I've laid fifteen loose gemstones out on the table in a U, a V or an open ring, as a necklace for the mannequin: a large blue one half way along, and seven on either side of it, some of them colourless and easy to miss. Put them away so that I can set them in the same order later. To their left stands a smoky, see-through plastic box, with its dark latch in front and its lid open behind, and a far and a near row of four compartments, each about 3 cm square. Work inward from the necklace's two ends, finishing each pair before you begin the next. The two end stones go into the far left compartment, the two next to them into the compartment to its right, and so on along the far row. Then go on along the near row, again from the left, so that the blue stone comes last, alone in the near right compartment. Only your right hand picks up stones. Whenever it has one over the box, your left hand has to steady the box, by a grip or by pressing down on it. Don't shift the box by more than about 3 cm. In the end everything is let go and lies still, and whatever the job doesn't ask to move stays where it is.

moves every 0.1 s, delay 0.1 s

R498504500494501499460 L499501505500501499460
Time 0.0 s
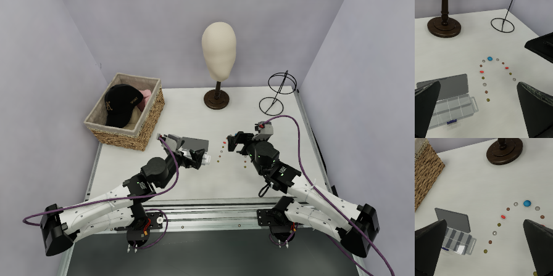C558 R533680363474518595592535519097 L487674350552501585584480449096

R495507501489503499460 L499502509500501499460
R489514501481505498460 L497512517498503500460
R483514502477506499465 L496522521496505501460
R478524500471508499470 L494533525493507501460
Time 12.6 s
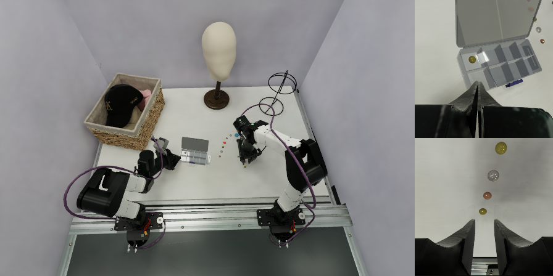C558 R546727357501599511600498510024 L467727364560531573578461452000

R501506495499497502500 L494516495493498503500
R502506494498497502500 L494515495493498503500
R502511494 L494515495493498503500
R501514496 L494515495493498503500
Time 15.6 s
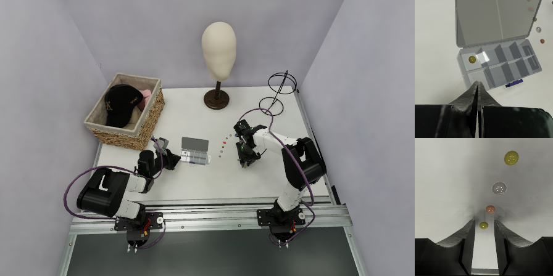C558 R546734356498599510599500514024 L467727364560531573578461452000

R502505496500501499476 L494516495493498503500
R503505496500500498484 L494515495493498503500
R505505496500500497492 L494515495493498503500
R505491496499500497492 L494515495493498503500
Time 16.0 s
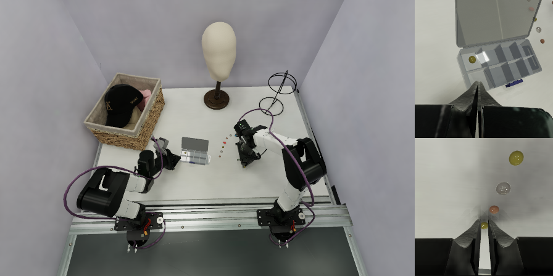C558 R544734356496599510599503513010 L467727364560531573578461452000

R505476496499500497492 L494515495493498503500
R494460499501502498492 L494515495493498503500
R481444505504504500492 L494515495493498503500
R451440518511508505492 L494515495493498503500
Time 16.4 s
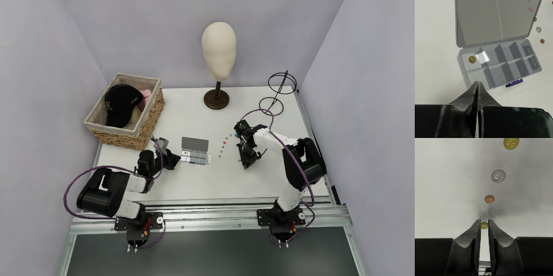C558 R546731354499600506599500512010 L467727364560531573578461452000

R430445522513510507492 L494515495493498503500
R417459520513513508492 L494515495493498503500
R414473521511517508492 L494515495493498503500
R415485523511520508492 L494515495493498503500
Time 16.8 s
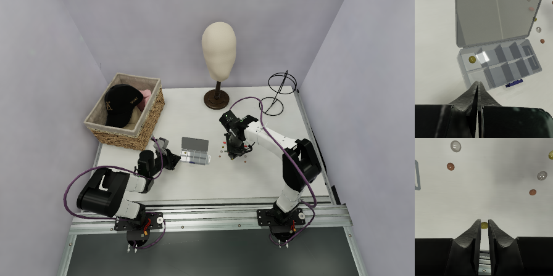C558 R525718360493598517600506507010 L467727364560531573578461452000

R414488525512522509492 L494515495493498503500
R412487528515522510492 L494515495493498503500
R408485531516522512492 L494515495493498503500
R408487532517520512492 L494515495493498503500
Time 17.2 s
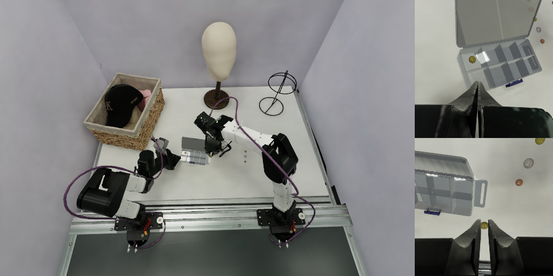C558 R500719364492596525599510492010 L467727364560531573578461452000

R409490532516519512492 L494515495493498503500
R427496527514517510492 L494515495493498503500
R445501521513515509492 L494515495493498503500
R472497513509512506492 L494515495493498503500
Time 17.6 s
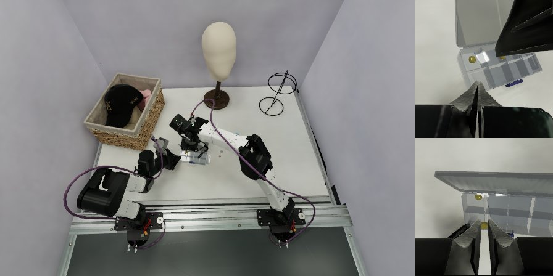C558 R475722371488592537596520480010 L467727364560531573578461452000

R484489512508508505492 L494515495493498503500
R487480513508505506492 L494515495493498503500
R487478512508503506492 L494515495493498503500
R488479510507502505492 L494515495493498503500
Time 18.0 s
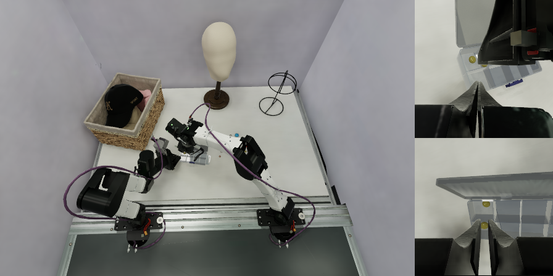C558 R472725372491591539594520474010 L467727364560531573578461452000

R488480509507502505492 L494515495493498503500
R490490507505501503492 L494515495493498503500
R494504503502500500492 L494515495493498503500
R498514499499500497492 L494515495493498503500
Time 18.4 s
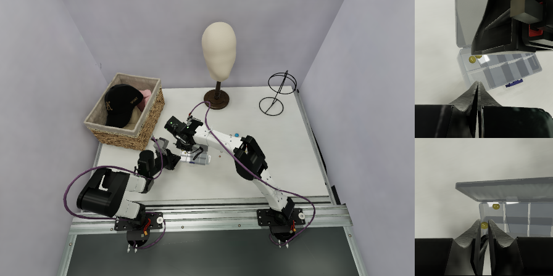C558 R470722374489589544593525473010 L467727364560531573578461452000

R500520498498500496492 L494515495493498503500
R501518497498500497492 L494515495493498503500
R502512496498499497492 L494515495493498503500
R501506496 L494515495493498503500
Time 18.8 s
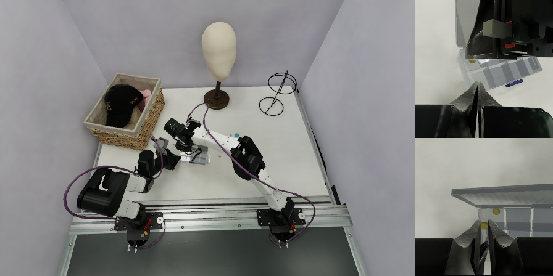C558 R470726375491590543593523472010 L467727364560531573578461452000

R501505496 L494515495493498503500
R501505496 L494515495493498503500
R501505496 L494515495493498503500
R501505497 L494515495493498503500
R501505497 L494515495493498503500
R502503498 L494515495493498503500
R502501498 L494515495493498503500
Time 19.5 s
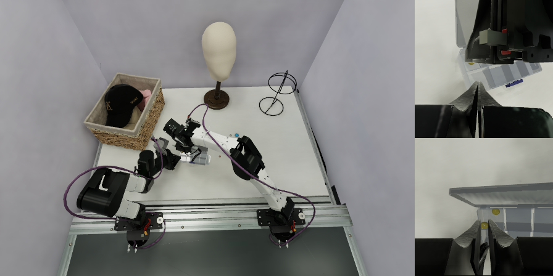C558 R469727374491590543594522472010 L467727364560531573578461452000

R502499499 L494516495493498503500
L494515495493498503500
L494515495493498503500
L494515495493498503500
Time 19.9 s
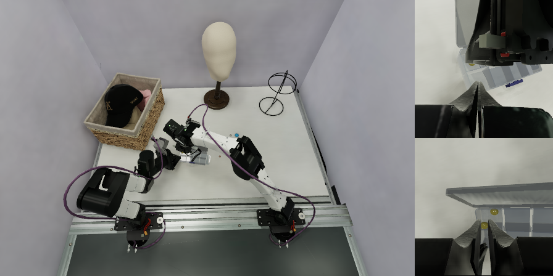C558 R470727374492590542594521472010 L467727364560531573578461452000

L494516495493498503500
L494515495493498503500
R500500500500500501514 L494516495493498503500
R500502500500500501508 L494515495493498503500
R500489500500500501506 L494515495493498503500
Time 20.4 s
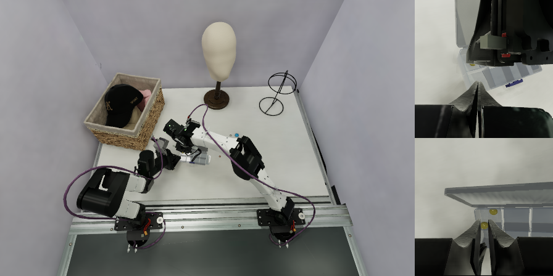C558 R470727374492590542594521472015 L467727364560531573578461452000

R500475500 L494515495493498503500
R517464497497502500500 L494515495493498503500
R532455495495504500500 L494515495493498503500
R562466488490507498507 L494516495493498503500
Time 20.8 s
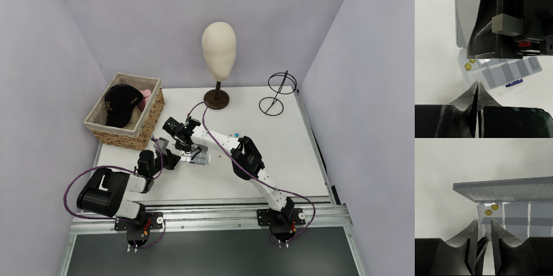C558 R471723373493591542594520472017 L467727364560531573578461452000

R584471484486509498507 L494515495493498503500
R599481484484511498506 L494515495493498503500
R599487486483512499500 L494515495493498503500
R583508493482511500500 L494515495493498503500
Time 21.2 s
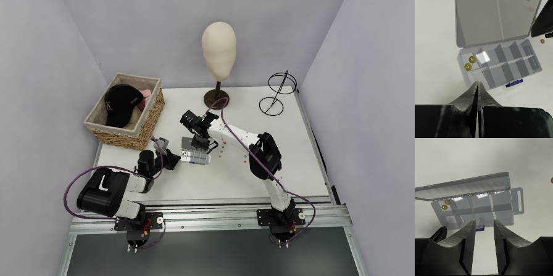C558 R495716370501595531591512461023 L467727364560531573578461452000

R569526498482509500500 L494515495493498503500
R541540499483507500500 L494515495493498503500
R519547496485505500500 L494515495493498503500
R501535496490502502500 L494516495493498503500
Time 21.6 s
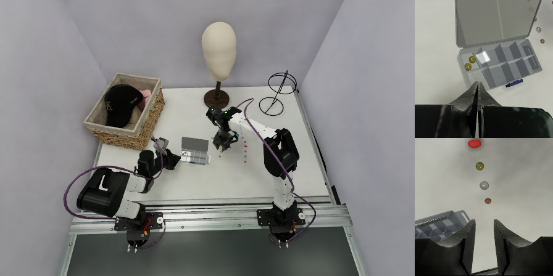C558 R517721372507599516586503448023 L467727364560531573578461452000

R495526493493500502500 L494515495493498503500
R497513493496500502500 L494515495493498503500
R498506495498500502500 L494516495493498503500
R499505495 L494515495493498503500
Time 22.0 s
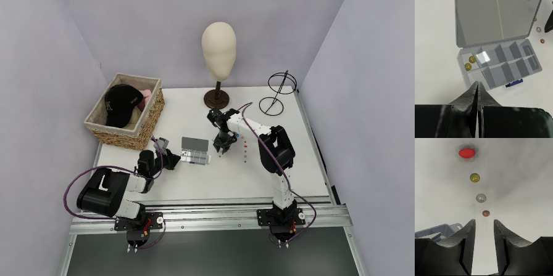C558 R517728372506599510585500447023 L467727364560531573578461452000

R500505494 L494515495493498503500
R500510494 L494515495493498503500
R500514497 L494515495493498503500
R499515499 L494516495493498503500
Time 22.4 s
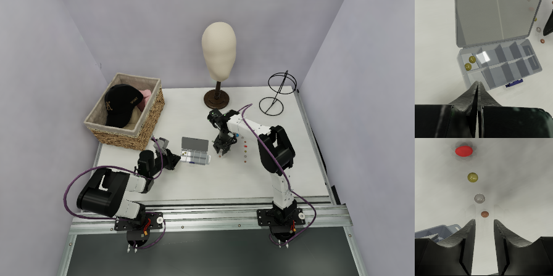C558 R517730371505599509585500447023 L467727364560531573578461452000

R499514501 L494516495493498503500
R499512501 L494515495493498503500
R499511501 L494515495493498503500
R500509500 L494515495493498503500
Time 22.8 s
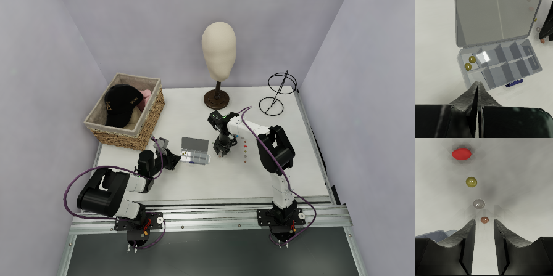C558 R517732370504599509585501447023 L467727364560531573578461452000

R500507500 L494516495493498503500
R501506499 L494515495493498503500
R501505499 L494515495493498503500
R501505499 L494515495493498503500
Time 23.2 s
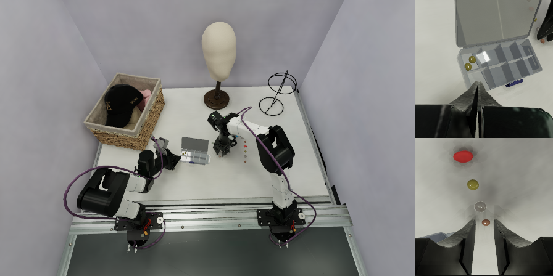C558 R517733371504599510585502447023 L467727364560531573578461452000

R501505499 L494515495493498503500
R501503499 L494515495493498503500
L494515495493498503500
L494515495493498503500
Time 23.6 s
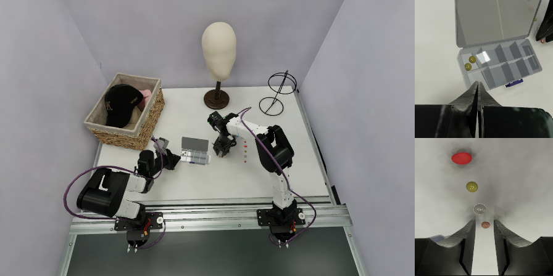C558 R517734371505600509585501447023 L467727364560531573578461452000

L494515495493498503500
L494516495493498503500
L494515495493498503500
L494515495493498503500
R501503500499501500477 L494515495493498503500
R501505499499501500477 L494515495493498503500
R501505499499500499485 L494515495493498503500
R503505498499500499492 L494515495493498503500
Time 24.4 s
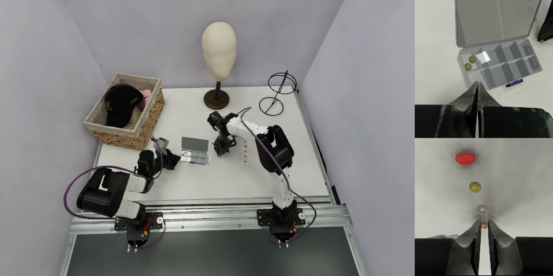C558 R516734371504599509585502447009 L467727364560531573578461452000

R503491498499500499492 L494515495493498503500
R503476497499501499492 L494515495493498503500
R494457498503498500492 L494515495493498503500
R484438501508495502492 L494516495493498503500
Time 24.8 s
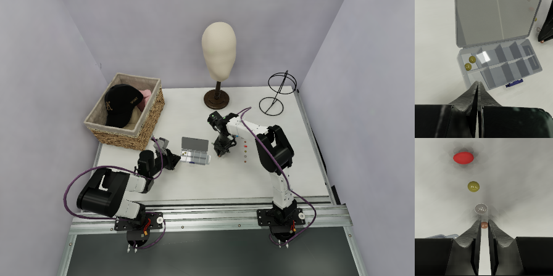C558 R517733370505600508585500448009 L467727364560531573578461452000

R454435507517492505492 L494515495493498503500
R431438508523489507492 L494515495493498503500
R416456509527488508492 L494515495493498503500
R411473510527489508492 L494515495493498503500
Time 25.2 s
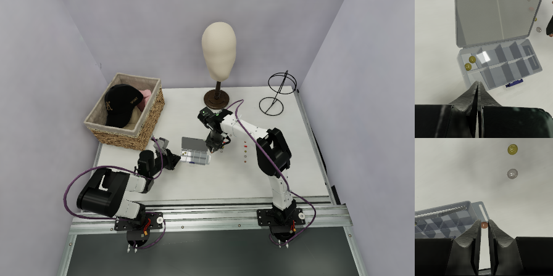C558 R503720370499598519590509458009 L467727364560531573578461452000

R432499514525493506492 L494515495493498503500
R450515519522496506492 L494515495493498503500
R474509521517500505492 L494515495493498503500
R487498521513502505492 L494515495493498503500
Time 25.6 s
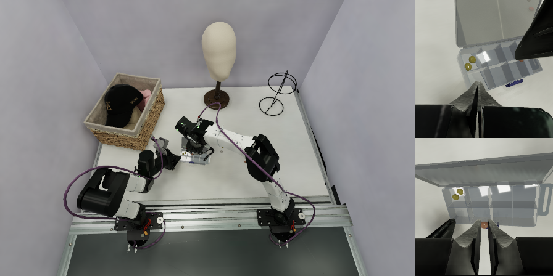C558 R482722367490593536594520474009 L467727364560531573578461452000

R492490521510503504492 L494515495493498503500
R495490516508503503492 L494515495493498503500
R498492512506502502492 L494515495493498503500
R498492511505502502492 L494515495493498503500
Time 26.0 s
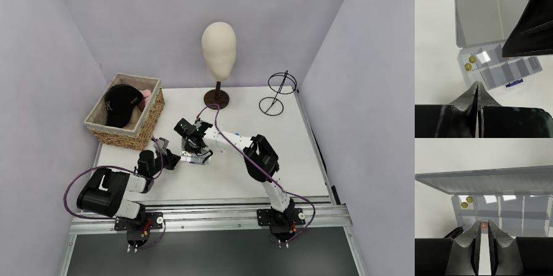C558 R480722370488590541594524474009 L467727364560531573578461452000

R499501508503502500492 L494515495493498503500
R501510505501501498492 L494516495493498503500
R502515503499501497492 L494515495493498503500
R503520501498501496492 L494515495493498503500
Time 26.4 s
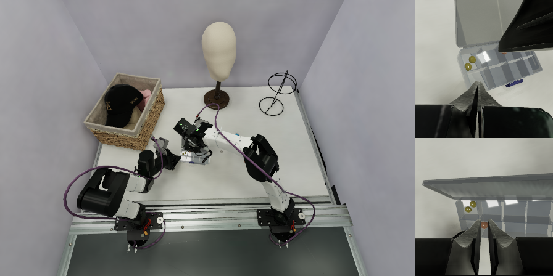C558 R479722372488589544593525474009 L467727364560531573578461452000

R503516500498501497492 L494515495493498503500
R502508500 L494515495493498503500
R501503501 L494515495493498503500
L494515495493498503500
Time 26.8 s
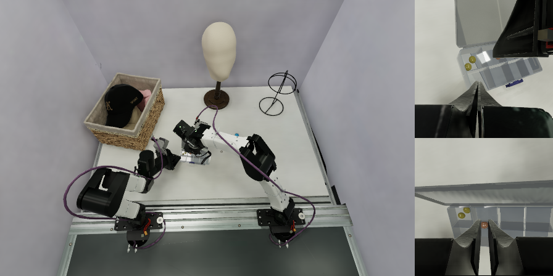C558 R480727372491590543594522474009 L467727364560531573578461452000

R501501500 L494515495493498503500
R502501500 L494515495493498503500
R502502500 L494515495493498503500
R502502500 L494516495493498503500
R502501500 L494515495493498503500
R502501500 L494515495493498503500
L494515495493498503500
L494515495493498503500
L494515495493498503500
L494515495493498503500
L494515495493498503500
R500503499499500500514 L494515495493498503500
R500506499499500500507 L494515495493498503500
R500492499499500500506 L494515495493498503500
R500478499 L494515495493498503500
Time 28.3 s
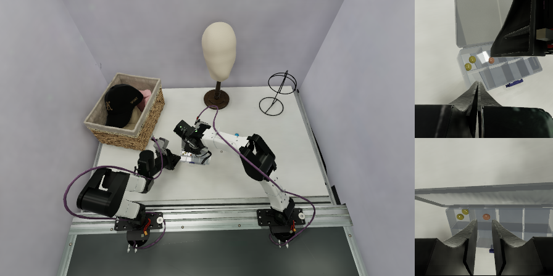C558 R480727372492590543594522473018 L467727364560531573578461452000

R516466497498497499500 L494515495493498503500
R533457495496494498500 L494515495493498503500
R559459492494490497508 L494515495493498503500
R578460487492487497508 L494515495493498503500
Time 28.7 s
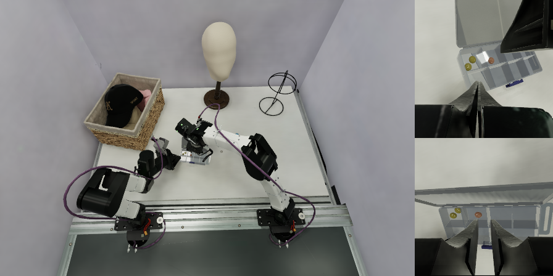C558 R485724372495592540595517473017 L467727364560531573578461452000

R589468482490483496506 L494515495493498503500
R588478480488480496500 L494515495493498503500
R584490478486477495500 L494515495493498503500
R583499476485475495500 L494515495493498503500
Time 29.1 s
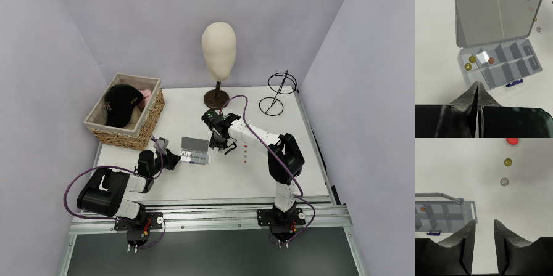C558 R514717370498595531597510478024 L467727364560531573578461452000

R580511476486475495500 L494515495493498503500
R576519477487475496500 L494515495493498503500
R552526482489477498500 L494515495493498503500
R528529490492479500500 L494515495493498503500
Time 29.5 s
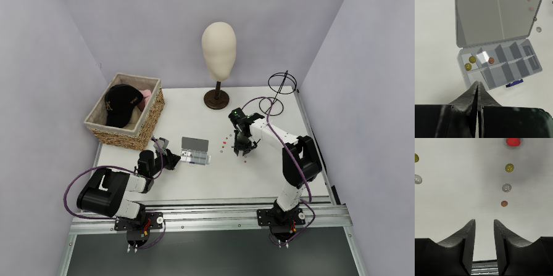C558 R542723364503599514600498491024 L467727364560531573578461452000

R505518498497483503500 L494516495493498503500
R493510502499487504500 L494515495493498503500
R492503502500491504500 L494515495493498503500
R492499502501494504500 L494515495493498503500
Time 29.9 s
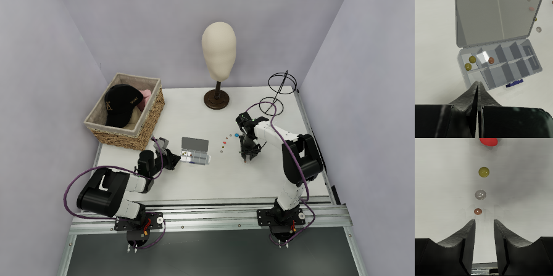C558 R549729362504599509600496503024 L467727364560531573578461452000

R492498500500495504500 L494516495493498503500
R493498499500496504500 L494515495493498503500
R493504499499497504500 L494515495493498503500
R495510499500498503500 L494515495493498503500
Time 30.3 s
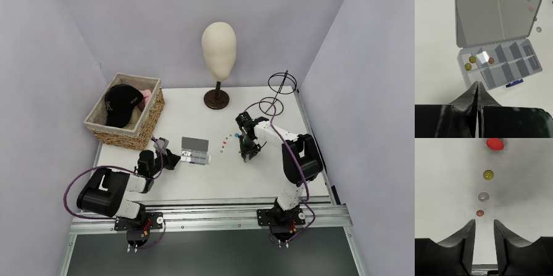C558 R548729363502599510600498506024 L467727364560531573578461452000

R496514499 L494515495493498503500
R498515499 L494516495493498503500
R498512501 L494515495493498503500
R498508502 L494515495493498503500
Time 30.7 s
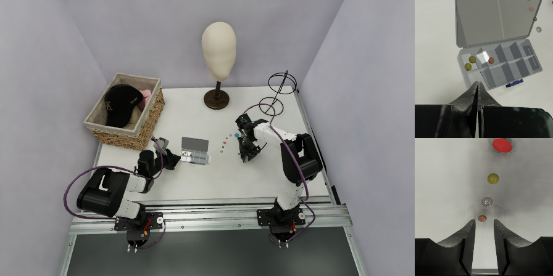C558 R547733362500600509600499507024 L467727364560531573578461452000

R498505501 L494515495493498503500
R499503500 L494516495493498503500
R499502499 L494515495493498503500
R499502499 L494515495493498503500
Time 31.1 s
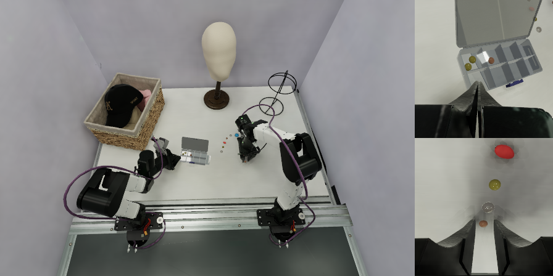C558 R547734363499599510600500507024 L467727364560531573578461452000

R499502499 L494515495493498503500
R499502499 L494515495493498503500
R500502499 L494515495493498503500
R500501499 L494515495493498503500
L494515495493498503500
L494515495493498503500
L494515495493498503500
L494515495493498503500
L494515495493498503500
R499503499499500500477 L494515495493498503500
R500505499499500500477 L494515495493498503500
R501505499499500499485 L494515495493498503500
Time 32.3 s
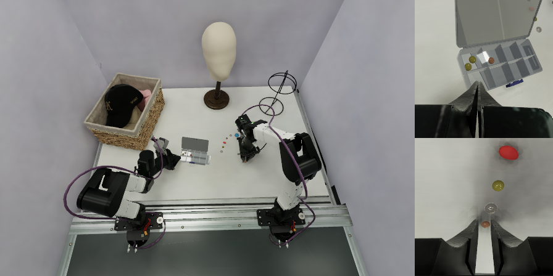C558 R546734363498599510600502508013 L467727364560531573578461452000

R503505499500500498492 L494515495493498503500
R504491499500500497492 L494515495493498503500
R504476499500500497492 L494515495493498503500
R491459501502503499492 L494516495493498503500
R478441504505505501492 L494515495493498503500
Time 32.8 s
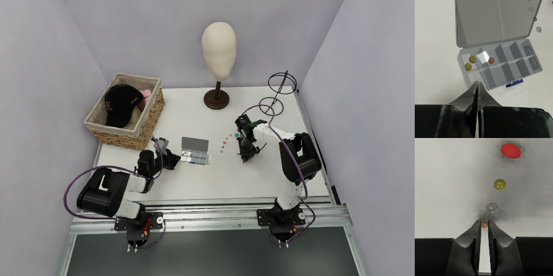C558 R546733362498600508600501508009 L467727364560531573578461452000

R449439513511509505492 L494515495493498503500
R429443515514513507492 L494515495493498503500
R417457515515517508492 L494515495493498503500
R412470515514521509492 L494515495493498503500
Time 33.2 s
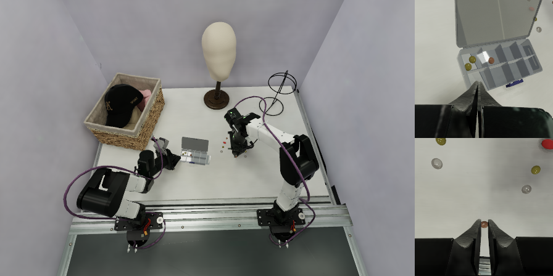C558 R530720364494599515600506506009 L467727364560531573578461452000

R413484518514524509492 L494515495493498503500
R413490522515526510492 L494515495493498503500
R410491527517526511492 L494515495493498503500
R407490531519525512492 L494515495493498503500
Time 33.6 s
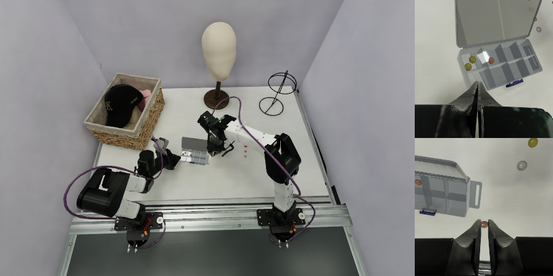C558 R502719364491596525599511493009 L467727364560531573578461452000

R424495530518522512492 L494515495493498503500
R443500527516520511492 L494515495493498503500
R472496523513516508492 L494515495493498503500
R485487523511513506492 L494515495493498503500
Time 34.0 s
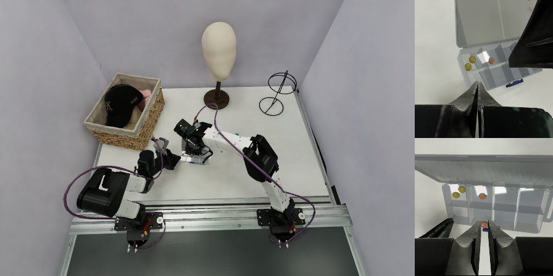C558 R480724366489593536596519481009 L467727364560531573578461452000

R491479523510509506492 L494515495493498503500
R493477520509507505492 L494515495493498503500
R494479518508505505492 L494515495493498503500
R495479517507504504492 L494515495493498503500
